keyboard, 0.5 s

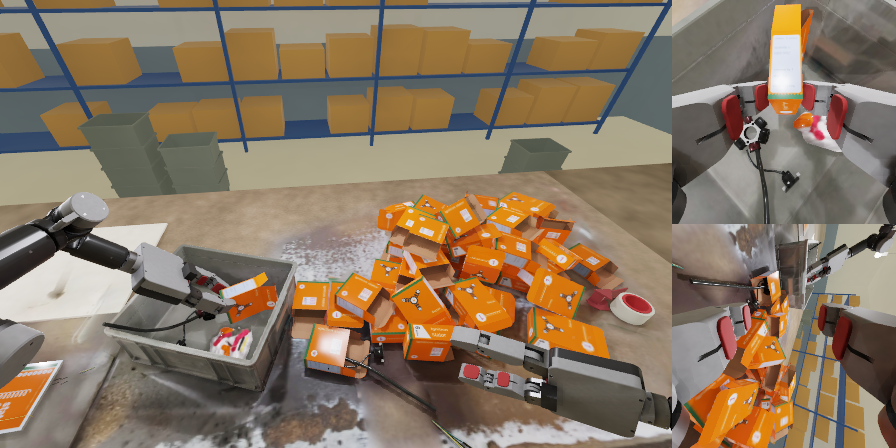R 261 603 302, -80 36 48, -31 -93 19, 106. L -320 698 524, 50 82 28, 49 0 -87, 42. Base. Camera 812, 0 63 78, 100 0 0

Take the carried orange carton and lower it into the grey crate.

R> d2 f9 w1 x1 L> d2 f26 w3 e1 z13
